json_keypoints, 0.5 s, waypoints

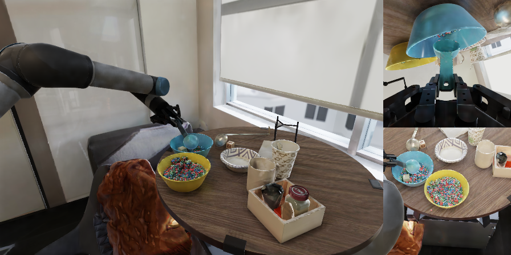R 734 -45 140, -22 -93 -30, 92 -30 24, 20. Camera 85 -599 462, 74 55 -38, 58 -81 -4
{"arm": {"points": [760.6, 66.6, 175.8, 715.4, -38.6, 134.7, 752.4, -50.6, 144.5]}}

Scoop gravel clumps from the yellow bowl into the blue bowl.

{"arm": {"points": [759.6, 40.6, 211.5, 716.4, -57.9, 157.2, 734.0, -66.4, 162.5]}}
